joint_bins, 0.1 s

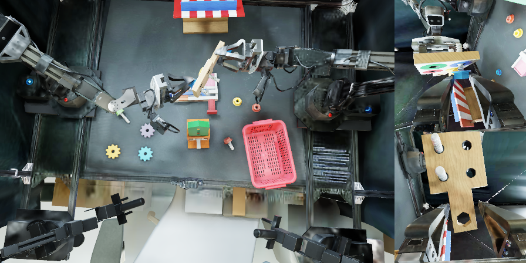R joints -16 -24 51 -36 -36 -60, 33 -58 324, -10 99 4, -4 -5 100, 47. L joints -27 -9 32 -88 -50 158, -34 18 289, 39 -89 -23, -14 19 -97, 24. Camera -311 -21 1048, 18 1 -98, 6 -100 0

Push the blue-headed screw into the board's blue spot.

123 128 127 113 122 139 196 129 127 129 132 131 127 50
